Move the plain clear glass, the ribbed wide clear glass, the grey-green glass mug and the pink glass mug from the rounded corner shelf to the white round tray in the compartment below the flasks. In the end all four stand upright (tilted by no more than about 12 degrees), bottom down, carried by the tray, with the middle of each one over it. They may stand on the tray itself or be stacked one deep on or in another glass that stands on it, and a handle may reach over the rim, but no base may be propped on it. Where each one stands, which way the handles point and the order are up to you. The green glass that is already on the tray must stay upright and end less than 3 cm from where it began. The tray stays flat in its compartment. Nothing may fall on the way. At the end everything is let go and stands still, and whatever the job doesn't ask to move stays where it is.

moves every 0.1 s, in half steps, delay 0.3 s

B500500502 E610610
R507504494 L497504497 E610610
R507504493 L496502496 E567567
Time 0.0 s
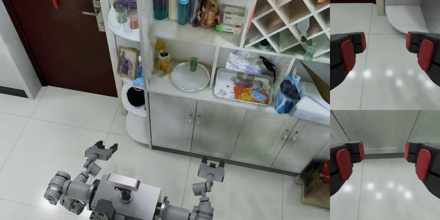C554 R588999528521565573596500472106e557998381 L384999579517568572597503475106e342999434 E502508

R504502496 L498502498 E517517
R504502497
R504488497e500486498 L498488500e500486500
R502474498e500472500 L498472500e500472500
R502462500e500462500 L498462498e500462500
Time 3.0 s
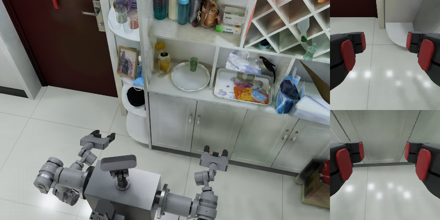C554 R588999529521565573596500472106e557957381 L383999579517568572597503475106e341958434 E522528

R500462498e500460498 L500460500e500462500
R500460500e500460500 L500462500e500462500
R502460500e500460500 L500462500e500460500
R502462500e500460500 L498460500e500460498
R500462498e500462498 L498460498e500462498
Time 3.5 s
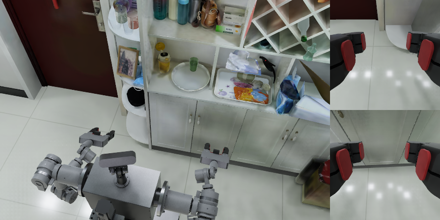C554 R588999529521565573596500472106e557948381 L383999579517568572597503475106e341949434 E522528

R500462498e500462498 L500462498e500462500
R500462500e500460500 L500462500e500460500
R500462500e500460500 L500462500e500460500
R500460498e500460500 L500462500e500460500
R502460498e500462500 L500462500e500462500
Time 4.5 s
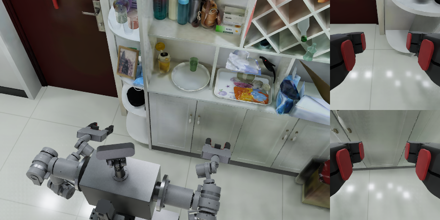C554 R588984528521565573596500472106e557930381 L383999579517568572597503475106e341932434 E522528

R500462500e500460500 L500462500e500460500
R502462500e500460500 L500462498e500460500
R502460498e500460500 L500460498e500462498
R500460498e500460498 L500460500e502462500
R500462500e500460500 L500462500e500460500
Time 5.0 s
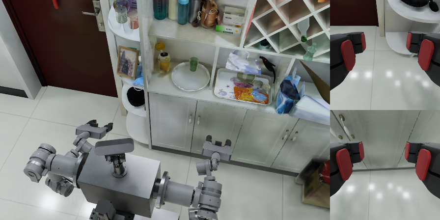C554 R588975529521565573596500472106e557922381 L383998579517568572597503475106e341923434 E522528

R500462500e500460500 L500462500e500460500
R500460498e500462500 L498462500e500462500
R500460498e500462500 L498462500e500462500
R502462500e500460500 L500462500e500460500
R502462500e500460500 L500460500e500460500
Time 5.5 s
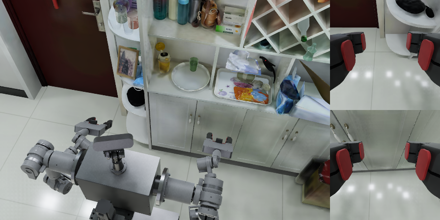C554 R588967528521565573596500472106e557913381 L383989579517568572597503475106e341914434 E522528

R500474500e500474500 L500474500e500474500
R500490498e500488500 L500490498e500488498
R502496498e500496498 L500496498e500496498
R502496500e500496500 Le500496500
Re500496500 Le500496500
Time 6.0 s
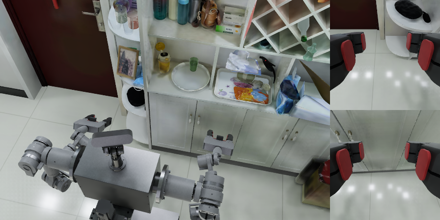C554 R588959529521565573596500472106e557906381 L383982579517568572597503475106e341907434 E522528

hold
R500496498
L500496500
L500496500
L500496500
R500496500 L500496500
R500496500 L500496500
R500496500 L500496500
R500496500 L500496500
R500496500 L500494502
R500496500 L500496500
R500494500 L500496500
R500496500 L500496500
L498488502502502498500
R500496500 L496478503506506499500
R500496500 L489456509512512497500
R500494500 L484440512519518496500
R500496500 L472412515525524493500
L466390514528528489500
R500496500 L460374513528528489500
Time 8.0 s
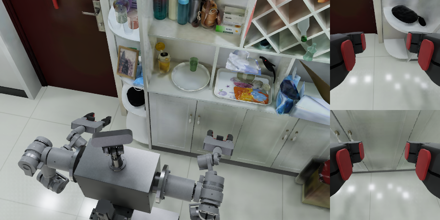C554 R588959529521565573596500472106e557906381 L382977580523563575595503469106e332905433 E522528

R500496500 L457368509526526487500
R500494500 L455366505522524489500
R500496500 L455366503520522488500
L454368500515518490500
R500496500 L452368496513516490500
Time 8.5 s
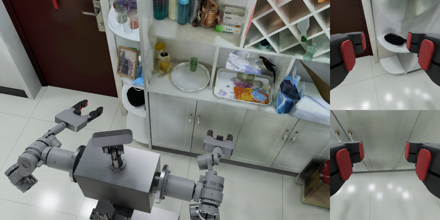C554 R588959529521565573596500472106e557906381 L372947583546540579585504448106e297887432 E522528

R500494500 L455368492513514492500
R500496500 L455370490511512493500
L453370488509512493500
R500496500 L454372484507510495500
R500496500 L454376482504508497500
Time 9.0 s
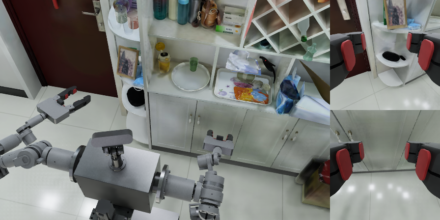C554 R588959529521565573596500472106e557906382 L359912583560525576578504437106e278858437 E522528

R500496500 L454378480504506497500
R500496500 L450376480504506499500
R500496500 L450374480504504499500
R500496500 L450376480
R500496500 L450374478
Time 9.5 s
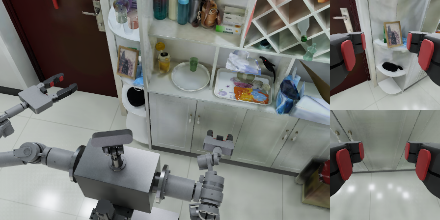C554 R588959529521565573596500472106e557906381 L346878580566517573573504432106e274843432 E522528

R500496500 L446376477
R500496500 L449376476
R500496500 L449376476
R500496500 L449376476500498500500
R500496500 L453380476498498502500
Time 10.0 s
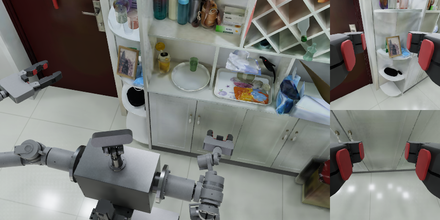C554 R588959529521565573596500472106e557906382 L332845574567515572573504431106e274838428 E522528

R500496500 L455386476498498504500
R500496500 L464410479
R500496500 L470428484500498502500
R500496500 L481448490
R500496500 L489464493
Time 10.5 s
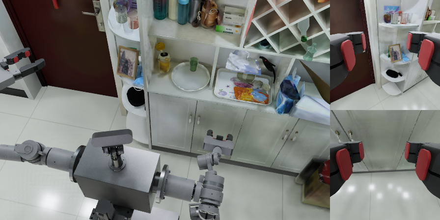C554 R588959529521565573596500472106e557906382 L319814568566516573574505433106e274836437 E522528

R500496500 L495482495
R500496500 L500492500
R500496500
R500496500 L500496500
L500496498
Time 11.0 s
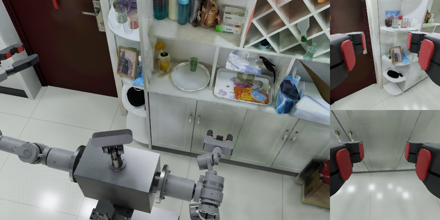C554 R588959529521565573596500472106e557906382 L315806566565517574574505433106e276834447 E522528

R500496500
L500496500
R500496500 L500496500
L500496500
L500496500
R500496500 L500496500
R500496500 L500496500
L500496500
R500496500 L500496500 B504499494
R500496500 B508498489
R500496500 L500496500 B512497483
R500496502 L500496500 B514497481
R500496500 B516496479
R500496500 B516496478
L500496500 B516495478
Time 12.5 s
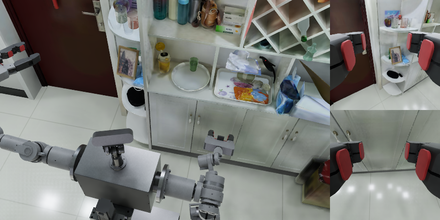C554 R590959528522565573596500471106e557906381 L318806569566517573573505432106e277834450 E522528

R500496500 L500496500 B516495478
R500496500 L500496500 B516495477
R500496500 B516495478
L500496500 B516495477
L500496500 B517495477
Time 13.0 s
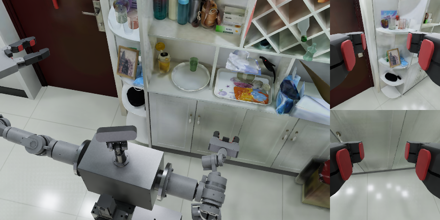C554 R599959525526565571594500466106e559906380 L329806579570517570570505429106e283834462 E522528

R500496500 B517496477
L500496500 B517496477
R500496500 L500496500 B516496478
B516496478
R500496500 L500496500 B516495478
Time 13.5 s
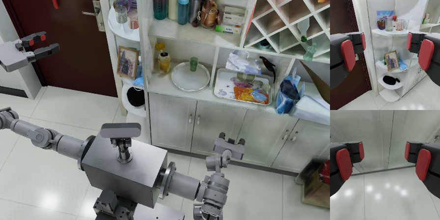C554 R608959522529565570592500462106e561906379 L341806588573517566567505426106e289834474 E522528

B516495478
L500496500 B517495477
R500496500 L500496500 B517496477
R500496500 L500496500 B517496477
R502496500 B516496477
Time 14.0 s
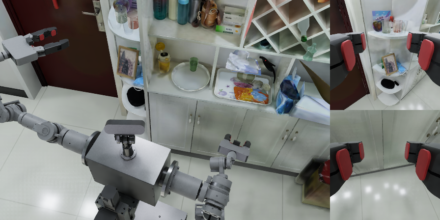C554 R617959518532565569590500457106e563906377 L353806597576517563563505422106e296834486 E522528

L500496500 B516496478
R500496500 B516495478
R500496500 L500496500 B516495478
B517495478
L500496500 B517496478
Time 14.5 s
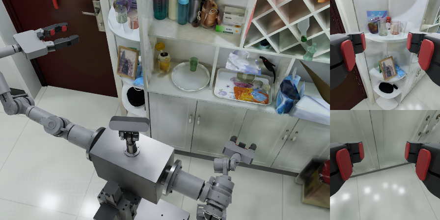C554 R626959513536565567588500453106e565906376 L366806606579517559559505419106e303834497 E522528

R500496500 B517496477
B517496477
L500496500 B516496477
L500496500 B516496477
B516496478
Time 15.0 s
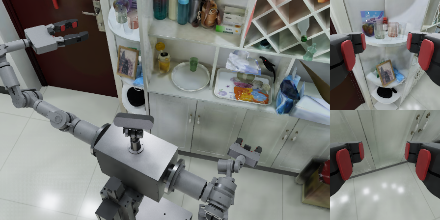C554 R634959509539565565586500449106e567906374 L379806614582517555555505417106e311834508 E522528

B517496478
B513496483
R500496500 B509497489
B505498493
hold
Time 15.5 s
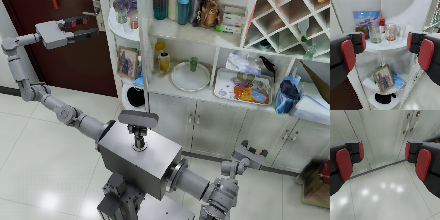C554 R643959503542565563583500444106e568906372 L393806621584517551551505414106e319834518 E522528

R500496500 L500496500
L500496500
L500496500
L500496500
L505500505
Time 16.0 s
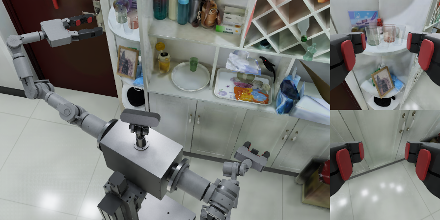C554 R645959501543565562582500443106e569906371 L398805623585517549549505413106e323834522 E522528

L510504510
L525512522
L537518529
L549528541
L557532550498502500500
R500496500 L557532548e515486522
L556526544
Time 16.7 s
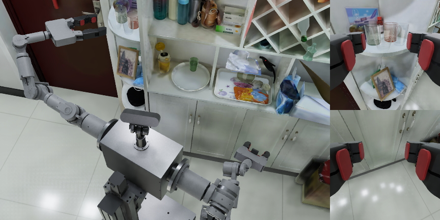C554 R645959501543565562582500443106e569906371 L404809628585517549549505413106e323834522 E522528

R500496500 L547516531
L537506523
L526500515
L520496510
L511496504
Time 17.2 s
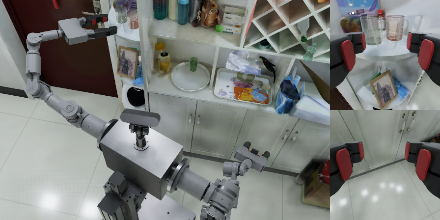C554 R645959501543565562582500443106e569906371 L417817638586518548549504413106e325832525 E522528

L502496502
hold
R500496500
hold
hold
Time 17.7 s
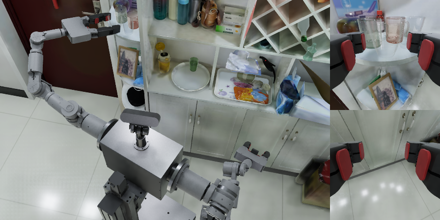C554 R645959501543565562582500443106e569906371 L421816640586518548548505413106e326832527 E522528

R500496500
R500496500
hold
R500496502
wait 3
L500496500500502500460
R500496500 L500496500500502500460
R498496500 L502496500500500500460
L500496500500500500460
L500496500500500500460
L500496500500500500460
L500498500500500500460
R500496500 L500490500
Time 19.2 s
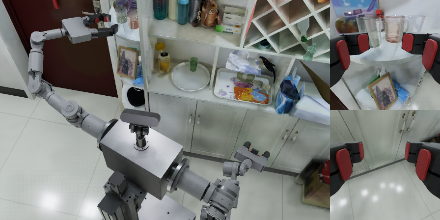C554 R645959501543565562582500443106e569906371 L421817640586518548548504412053e327832527 E522528

L500480500
L500472500
R502496500 L500466500
L500478500
L500490500
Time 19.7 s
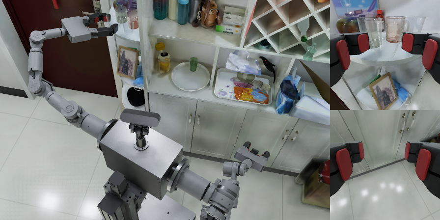C554 R645959501543565562582500443106e569906371 L421816640586519548548504412053e327831528 E522528

L500496500
L500496500
R500496500 L500496500
L502496500
R500496500 L498496502
L500496500
L502496498
L500496500
L500496500
R500496500 L500496500
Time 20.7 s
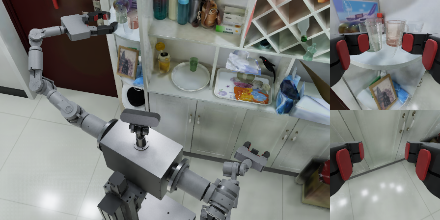C554 R645959501543565562582500443106e569906371 L421813640586518548548505412053e328830529 E522528

L500496500
L498496500
L500496500
hold
R500496500
R500496500 L500496500
R500496500 L500496500
L491494496
L484494489
R500496500 L463492477
R500496500 L444490466
L436490437500502500490
R500496500 L435490411
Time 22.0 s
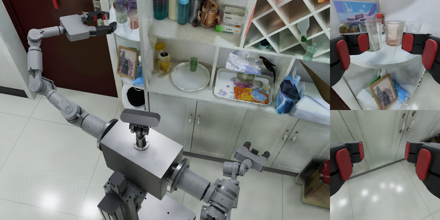C554 R645959501543565562582500443106e569906371 L418812639586518548548505412053e327831528 E522528

L456506386500506500490
L478520374500510500490
L502546377500510500490
L518564388500510500490
L534582405500508500490e483552407
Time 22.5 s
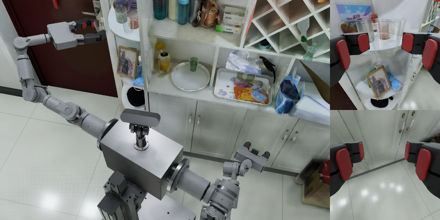C554 R645959501543565562582500443106e569906371 L405813617588518545544505411053e320837515 E522528

L545588419500508498490e496556417
L556592434502508498490
L562596443500508498490
R500496500 L564600453500506500490
R500496500 L567602460500506500490
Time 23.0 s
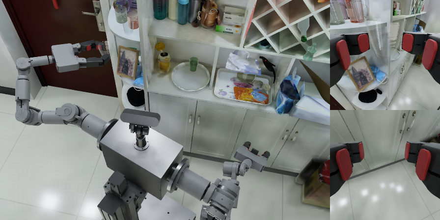C554 R645959501543565562582500443106e569906371 L413833590591518537536505407053e314848491 E522528

L570604464500506500490
R500496500 L572604463500506498490
L575602469500506498490
R500496502 L580598472500506500490
R500496500 L587594478
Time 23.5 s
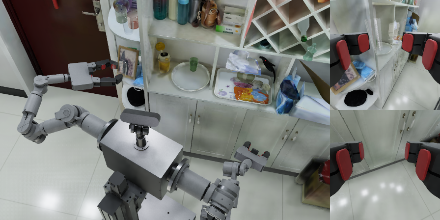C554 R645959501543565562582500443106e569906371 L431861578594518530530505405053e316859479 E522528

R500496500 L593592484500504500490
L601584494
R500496500 L606578501
R500496500 L613566512502498500490
R500496500 L618556521
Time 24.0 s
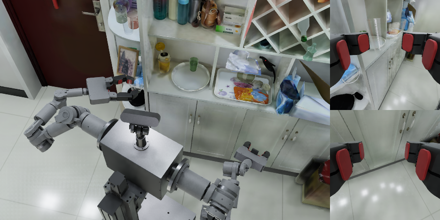C554 R645959501543565562582500443106e569906371 L454888572595518526526504403053e321870481 E522528

L623542535502494500490
R500496500 L625532542502492500490
R500496500 L622520551502492500490
L622510559502490500490
R500496500 L617506566500486500490
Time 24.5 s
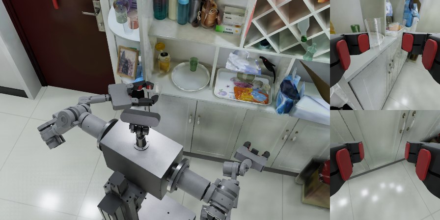C554 R645959501543565562582500443106e569906371 L485905578594518529529505404053e332882496 E522528

L612504569500484500490
R500496500 L603502577502478500490
R500496500 L600498580502474500490
L589496586502470500490
R500496500 L578494595502466500490e642528508
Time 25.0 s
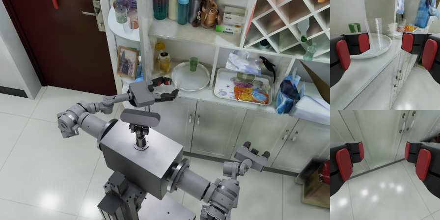C554 R645959501543565562582500443106e569906371 L515911594590518540540504409053e354889518 E522528

R500496500 L569496592502466500490e648530485
L566500587500470498490
R500496500 L561498569500482498490
R500496500 L556498554500492498490
R500496500 L538496535
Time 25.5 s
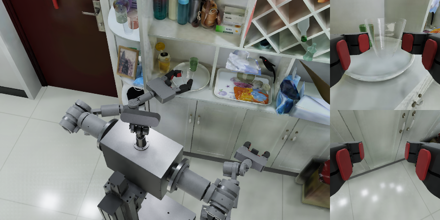C554 R645959501543565562582500443106e569906371 L536914617575518564564505424053e386894525 E522528

R500496500 L524494520
R500496500 L512496510
R500496500 L505494503
R500496500 L502494498
R500496500 L500496498
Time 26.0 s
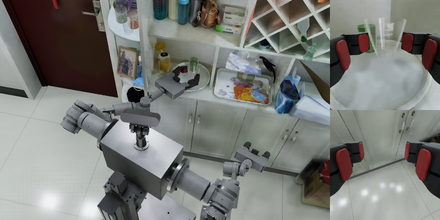C554 R645959501543565562582500443106e569906371 L546915628570518569569505428053e404893525 E522528

R500496500 L502496500
L502496500
R500496502 L500496500
R500496500 L500496500
R500496500 L500496500
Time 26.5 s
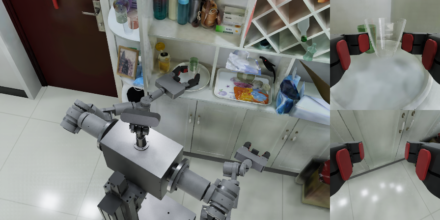C554 R645959501543565562582500443106e569906371 L546915628570518569569505428053e405892525 E522528

L500496500
hold
R500496500
R500496500
R500496500 L505500503
R500496500 L509504506
R500496500 L519512513
R500496500 L526518517
R500496500 L526518515
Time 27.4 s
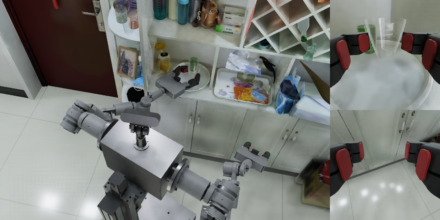C554 R645959501543565562582500443106e569906371 L547916629570518569569505428053e406892525 E522528

R500496500 L521520514
R500496500 L514512509
R500496500 L505506503
R500496500 L502502500502500502540
L502498500502500500540
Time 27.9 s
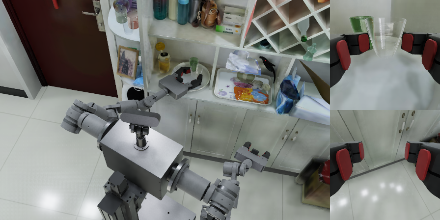C554 R645959501543565562582500443106e569906371 L552922633570519569569504428052e413888527 E522528

L500496502502500500540
R500496500 L500496500500502500524
R500496500 L498496500500500500535
R500496500 L498496500500500500509
hold
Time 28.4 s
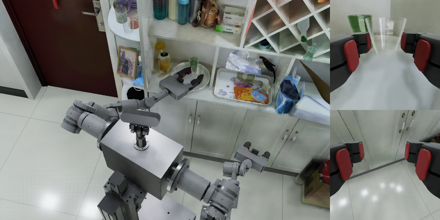C554 R645959501543565562582500443106e569906371 L552923633570517569569505428093e414886528 E522528

R500496500
R500496502 L500496500
R500496500
R500496500 L500496500
hold
L500496500
R500496500 L500496500
R500496500 L500496500
R500496500 L500496500
R500496500
R500496500
L500496500
R500496500 L500496500
L500496500
R500496500 L500496500
R500496500 L493494493
R500496500 L487492486
L467494470
R500496500 L452490457
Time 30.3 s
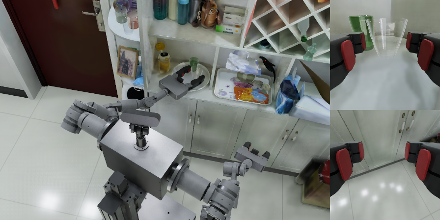C554 R645959501543565562582500443106e569906371 L552922633571517569569505428106e413887528 E522528

R500496500 L437490433498508500500
R498496500 L428482417498518500500
R500496500 L419480404496528501500
R500496500 L416478399498536500500
L407476403498534500500e344470495
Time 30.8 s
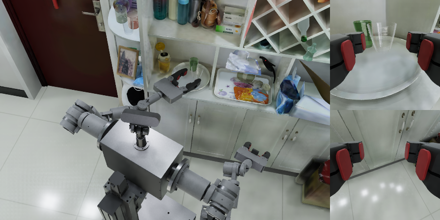C554 R645959500543565562582500443106e569906371 L542918620574517565565506424106e397896520 E522528

L401478406498530502500
L393476418500526502500
R500496500 L390478420500522500500
L383480428500516500500
R500496500 L380482432498514502500
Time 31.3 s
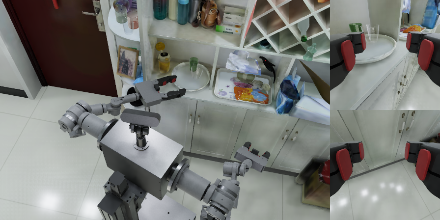C554 R645959501543565562582500443106e569906371 L518912596589517542541505409106e358892518 E522528

R500496500 L378474441498510502500
L379468445500508500500
L381456455500506500500
L383442465498504500500
L389426476
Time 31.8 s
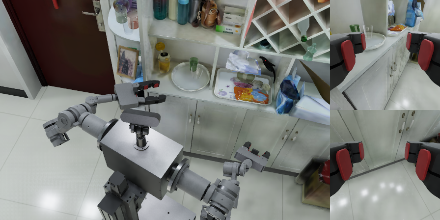C554 R645959501543565562582500443106e569906371 L487905579594518530529505404106e334884498 E522528

R500496500 L392418483
R500496500 L401406496
L409398504
L419392512500496500500
L426388517500494500500
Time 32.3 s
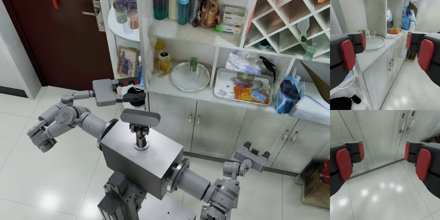C554 R645959501543565562582500443106e569906371 L457887573595518527527505404106e322871481 E522528

L434384526500494500500
L439380531500494500500
L442378534500492500500
L444380536500492500500
L447382543500492500500
